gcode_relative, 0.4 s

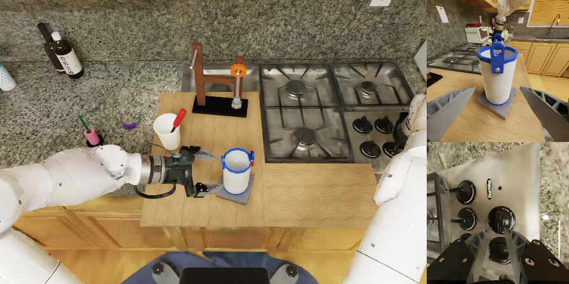R 566 -551 47, 29 -19 -94, -95 2 -30, 26. L 405 22 130, 18 -89 -42, -98 -20 1, 84. Camera -3 -2 877, 57 4 -82, 3 -100 -3

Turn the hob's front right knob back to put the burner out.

T1 G91 G1 X2.1 Y-1.2 Z-6.4 A0.0 B0.2 C-0.1 S18.5
T2 G91 G1 X0.0 Y0.0 Z0.0 A0.0 B0.0 C0.0 S84.8
